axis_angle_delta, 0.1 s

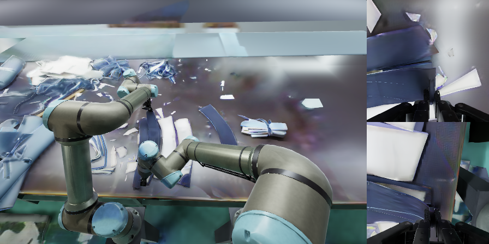R 198 223 114, 0 26 -97, -100 0 0, 9. L 715 266 112, -2 -26 -97, 100 -9 0, 8. Camera -93 1 915, 65 2 -76, 1 -100 -2

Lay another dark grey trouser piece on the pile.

right position: 0.2 0.0 1.2; rotation: 0.40 -0.91 0.00 0.1; gripper: 0.0
left position: 0.0 -0.1 1.5; rotation: -0.10 -0.98 -0.14 0.2; gripper: 0.0
